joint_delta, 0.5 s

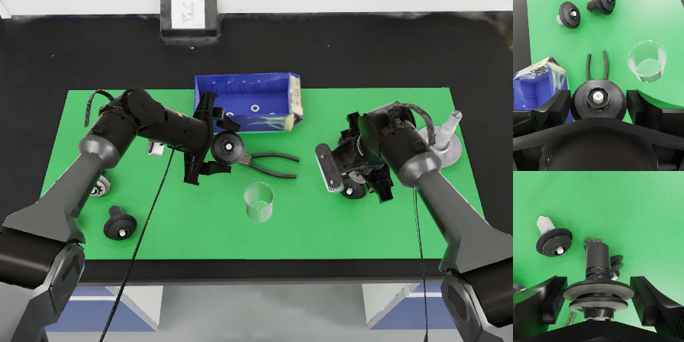R joints 18 111 -92 -8 64 -86, 421 -195 124, 26 -6 -96, -93 -29 -23, 64. L joints -14 119 -99 -40 58 -68, 447 58 153, 21 -62 -76, -89 20 -41, 65. Camera -2 -5 849, 50 1 -87, 0 -100 -1

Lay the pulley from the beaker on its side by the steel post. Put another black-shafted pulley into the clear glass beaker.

R481504525339498451459 L477480506406530343459
